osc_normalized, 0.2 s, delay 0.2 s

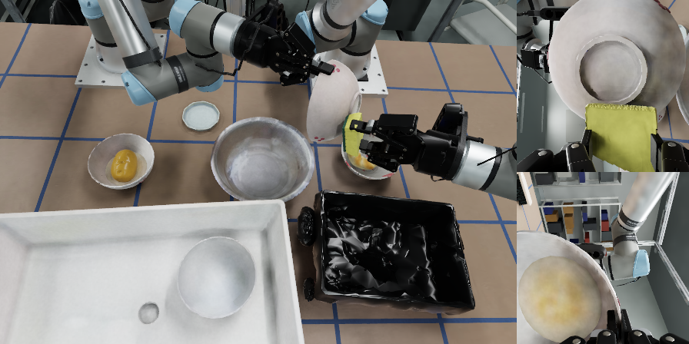R 414 169 379, 50 86 6, 0 -6 100, 7. L 506 227 315, -40 -90 -17, 4 17 -98, 47. Camera 870 18 798, -50 6 -86, 1 100 6

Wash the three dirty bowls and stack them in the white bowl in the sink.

[0.015, -0.011, -0.001, 0.017, 0.029, -0.130, 1.00, -0.049, 0.015, -0.001, 0.009, 0.020, -0.089, 0.84]
